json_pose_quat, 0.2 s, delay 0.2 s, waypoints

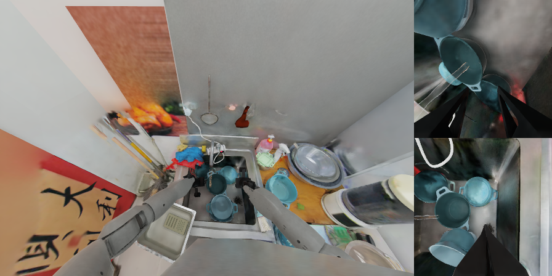R 447 -189 275, 46 0 -89, -1 -100 0, 0. L 466 100 153, 19 -42 -89, 1 91 -42, 55. Base. Camera 161 57 1159, 62 0 -79, 1 -100 0
{"right": {"position": [0.447, -0.189, 0.275], "rotation": [0.000, 0.971, -0.004, 0.237], "gripper": 0.000}, "left": {"position": [0.466, 0.100, 0.153], "rotation": [0.092, -0.015, 0.972, -0.215], "gripper": 0.055}, "base": [0.000, 0.000, 0.000]}

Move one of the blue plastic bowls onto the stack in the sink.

{"right": {"position": [0.448, -0.189, 0.276], "rotation": [-0.001, 0.972, -0.003, 0.234]}, "left": {"position": [0.469, 0.098, 0.125], "gripper": 0.056}, "base": [0.000, 0.000, -0.001]}
